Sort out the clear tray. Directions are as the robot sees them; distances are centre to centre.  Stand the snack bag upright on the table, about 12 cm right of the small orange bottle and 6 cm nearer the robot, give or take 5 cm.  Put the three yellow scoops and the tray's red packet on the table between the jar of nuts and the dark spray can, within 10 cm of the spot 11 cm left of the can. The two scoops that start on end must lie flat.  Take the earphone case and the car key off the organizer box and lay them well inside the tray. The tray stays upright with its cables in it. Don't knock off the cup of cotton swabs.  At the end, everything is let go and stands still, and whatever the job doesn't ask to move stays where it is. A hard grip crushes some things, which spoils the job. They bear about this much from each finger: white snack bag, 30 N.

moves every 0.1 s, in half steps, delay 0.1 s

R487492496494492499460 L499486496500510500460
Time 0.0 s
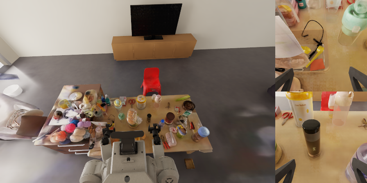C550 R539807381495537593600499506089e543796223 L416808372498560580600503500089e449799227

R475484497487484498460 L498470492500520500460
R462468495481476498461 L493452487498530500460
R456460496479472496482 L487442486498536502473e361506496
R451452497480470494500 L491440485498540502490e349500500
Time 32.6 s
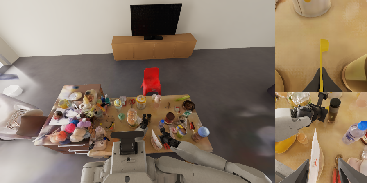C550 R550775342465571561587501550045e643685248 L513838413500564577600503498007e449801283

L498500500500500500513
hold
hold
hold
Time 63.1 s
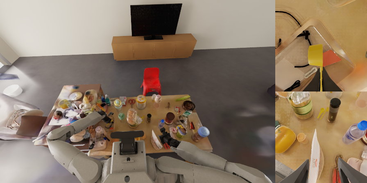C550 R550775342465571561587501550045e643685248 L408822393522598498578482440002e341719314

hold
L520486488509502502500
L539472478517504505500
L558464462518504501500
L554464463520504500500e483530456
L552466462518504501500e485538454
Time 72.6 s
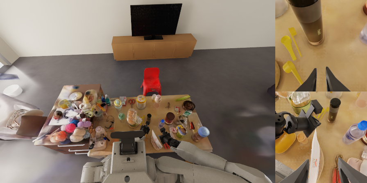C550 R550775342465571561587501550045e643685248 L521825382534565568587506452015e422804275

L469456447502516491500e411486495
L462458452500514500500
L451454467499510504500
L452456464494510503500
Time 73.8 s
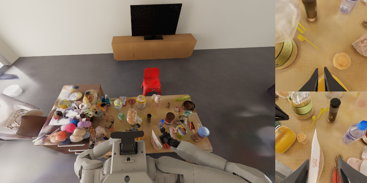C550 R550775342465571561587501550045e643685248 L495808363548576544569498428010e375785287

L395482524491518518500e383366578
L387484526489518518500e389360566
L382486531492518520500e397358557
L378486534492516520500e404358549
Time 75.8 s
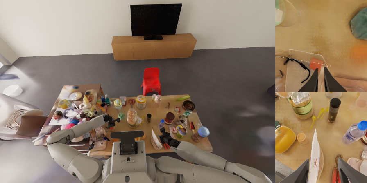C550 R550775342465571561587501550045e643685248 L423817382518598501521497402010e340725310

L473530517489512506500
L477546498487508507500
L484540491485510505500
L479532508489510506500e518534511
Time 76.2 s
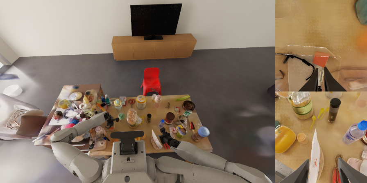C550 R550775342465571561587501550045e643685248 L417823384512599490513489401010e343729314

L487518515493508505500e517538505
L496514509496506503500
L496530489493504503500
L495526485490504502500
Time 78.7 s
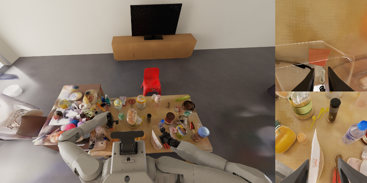C550 R550775342465571561587501550045e643685248 L411833383500597475500475403022e350740317

L501516485494504501500
L500514488496506503500
L501512494496506503500
L502512498
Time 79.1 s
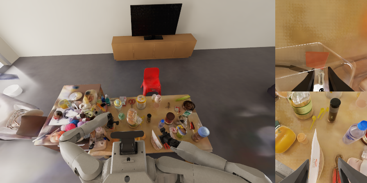C550 R550775342465571561587501550045e643685248 L411836381498596472498472404022e351742317

L502514502
L500512502e505516495
L498514500e504518491
L497518496
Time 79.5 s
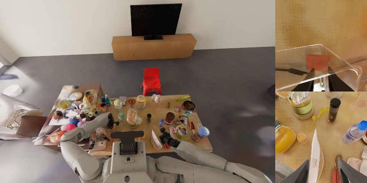C550 R550775342465571561587501550045e643685248 L411838382497596472497472404022e352744317

L497514494
L498510498
L498510500
L498510502
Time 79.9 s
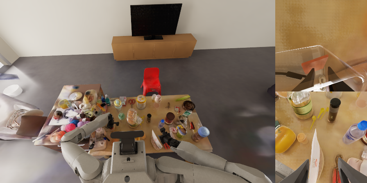C550 R550775342465571561587501550045e643685248 L411840381497596471497471404022e353745316

L498512500
L498514500
L498510500
L498512500
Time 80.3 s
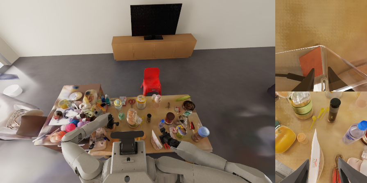C550 R550775342465571561587501550045e643685248 L410842381497596471497471404022e353746316

L496514501
L498510500
L498512498
L496514501
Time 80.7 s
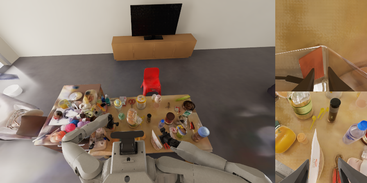C550 R550775342465571561587501550045e643685248 L409844381497596471497471404022e354747316

L498512500
L500510498
L502512500
L502514500
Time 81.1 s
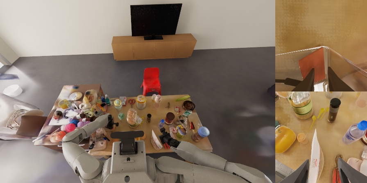C550 R550775342465571561587501550045e643685248 L409846381497596471497471404022e354747316

L502516500
L500500500
L500500500500500500500
hold
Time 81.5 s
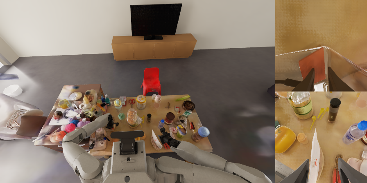C550 R550775342465571561587501550045e643685248 L409846381498595470497470405022e354747317

hold
L500502498500500500508
L499502494500500500508
L498502498502500500513
L497502507502500502510
L497500507500500502514
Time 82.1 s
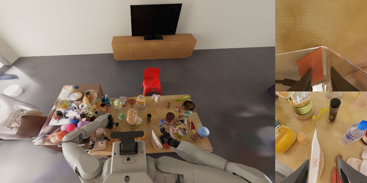C550 R550775342465571561587501550045e643685248 L409846381498596470497470405032e354747316

L497500507500500500510
L495502507500500500513
L495502507498500500509
L496500509498500500511
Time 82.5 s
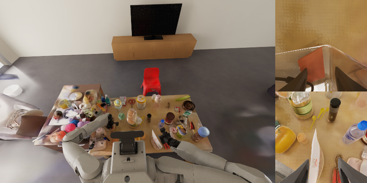C550 R550775342465571561587501550045e643685248 L409845383498596471497471404046e354747317

L495500507500500502507
L496494509500500502505
L498488509
L499488515507498503496
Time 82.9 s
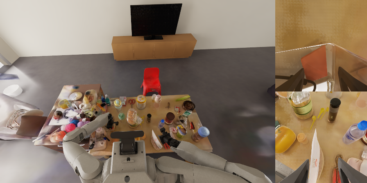C550 R550775342465571561587501550045e643685248 L408845384498596471497470404055e355747318

L500490520513496504500
L501492518515494503500
L501490516513494502500
L498492511509496502500
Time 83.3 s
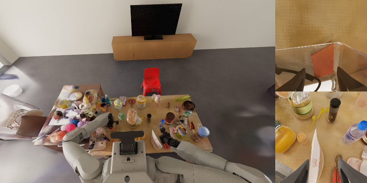C550 R550775342465571561587501550045e643685248 L409844388496598479501479402051e354747317

L499492504515494505500
L501488504525490505500
L499490496517494503500
L494498491
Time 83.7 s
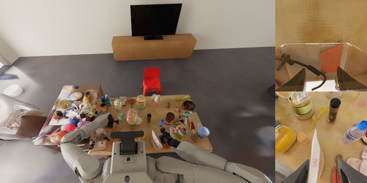C550 R550775342465571561587501550045e643685248 L409842390494600492506492400051e352746315

L495500497
hold
hold
hold
hold
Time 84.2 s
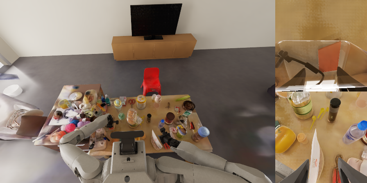C550 R550775342465571561587501550045e643685248 L408842389494600493506493400051e351746313

hold
L503502495493500497495
L504504489489500496495
L502504491489502496490
L504506489489502496490
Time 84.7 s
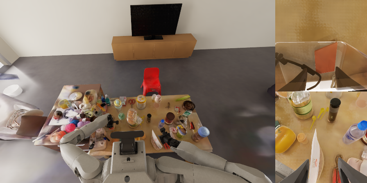C550 R550775342465571561587501550045e643685248 L408842388495599488506488401044e352746314

L504506489487500496490
L504504491489500496493
L504504491489502496500
L506506489487502494500
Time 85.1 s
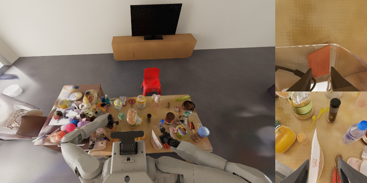C550 R550775342465571561587501550045e643685248 L409843385497598479505480402030e353747315

L504506491489500496500
L503506493493500497500
L503506493493502497500
L499508496
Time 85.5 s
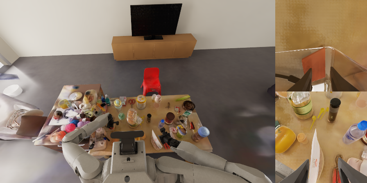C550 R550775342465571561587501550045e643685248 L410844383500596472504472404029e354748316

L500510498
L500510500
L500512500
L502514500
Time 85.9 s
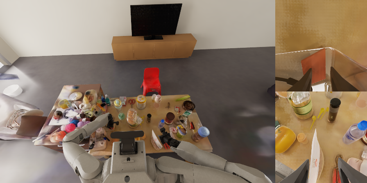C550 R550775342465571561587501550045e643685248 L410845384500596472504472404029e355748317

L502516498
L500500500
hold
hold
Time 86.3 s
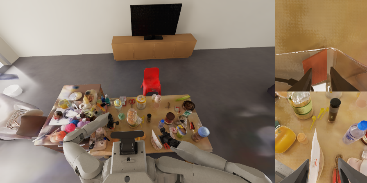C550 R550775342465571561587501550045e643685248 L410846384500596471504471404029e355748317

hold
L500502498500500500507
L499502494500500500507
L498502498500500500512
L496502503500500500508
L497500507502500500510
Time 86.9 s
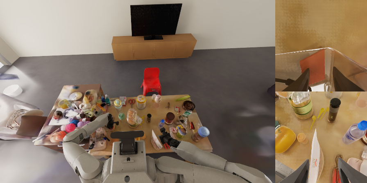C550 R550775342465571561587501550045e643685248 L410845383501595470504470405039e355748317

L496502511502500502507
L494502513502500502510
L494502513502500502508
L494502511502500502509
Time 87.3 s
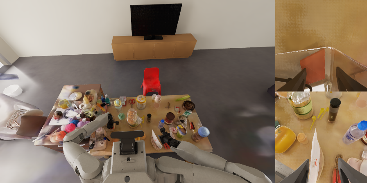C550 R550775342465571561587501550045e643685248 L410845384501595470504470405049e355748317

L494502509502500502505
L494494513
L498486509
L498486513507498503495
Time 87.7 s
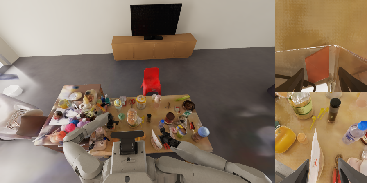C550 R550775342465571561587501550045e643685248 L409845385500596472504472404055e355748318

L499488518515498505495
L501490516518496507500
L500492508511496504500
L497488507517496505500
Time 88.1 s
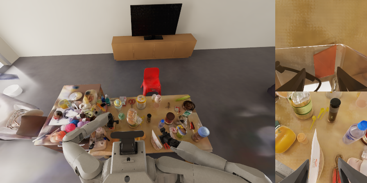C550 R550775342465571561587501550045e643685248 L409844389497598481506481402050e354747317

L496486503524496510500
L499490494513498506500
L498498492
hold
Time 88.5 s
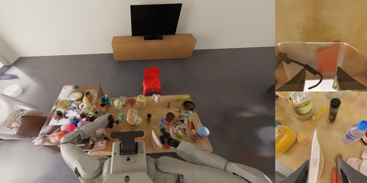C550 R550775342465571561587501550045e643685248 L409842389493599492508493401050e352746314

hold
hold
hold
hold
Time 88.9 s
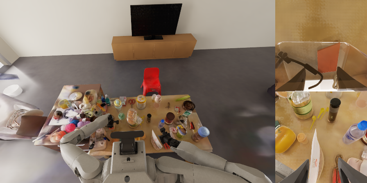C550 R550775342465571561587501550045e643685248 L409842390493599493508493401050e352746314

hold
Le496480513
Le495460525
L497492507e495446536
L498482523506500501500e497440539
